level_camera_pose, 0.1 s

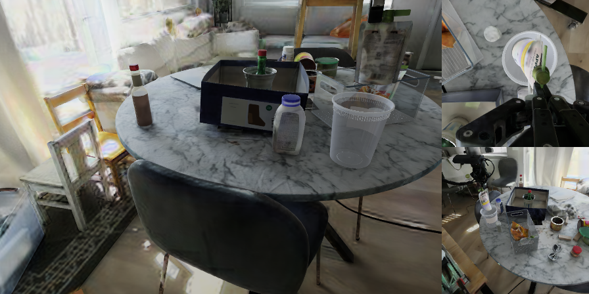R 269 60 542, 9 100 -1, -31 2 -95, 3. Camera 358, -2 51 86, 100 3 0
R567515385509600499469502405003

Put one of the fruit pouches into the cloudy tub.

R565525385506600498468500405000
